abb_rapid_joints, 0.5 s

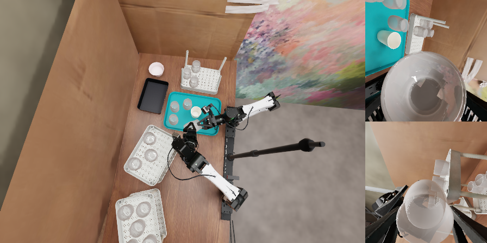R joints 28 28 22 10 6 84, 255 -136 334, 92 37 12, 16 -6 -99, 60. L joints -35 98 98 -42 50 -68, 285 -107 342, -6 -90 -43, 20 -44 88, 78. Camera 314 125 1310, 3 -27 -96, -99 -11 0
T_ROB_R: MoveAbsJ [27.9,27.6,22.3,10.2,5.7,83.9], vmax, fine, tool0;
T_ROB_R: g_MoveTo 59.9;
T_ROB_L: MoveAbsJ [-35.4,97.7,97.5,-41.7,49.7,-68.2], vmax, fine, tool0;
T_ROB_L: g_MoveTo 78.4;

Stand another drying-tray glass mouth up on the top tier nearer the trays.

T_ROB_R: MoveAbsJ [27.8,27.6,22.3,9.9,5.5,84.0], vmax, fine, tool0;
T_ROB_R: g_MoveTo 41.1;
T_ROB_L: MoveAbsJ [-35.4,98.6,98.0,-42.0,49.5,-68.5], vmax, fine, tool0;
T_ROB_L: g_MoveTo 51.8;
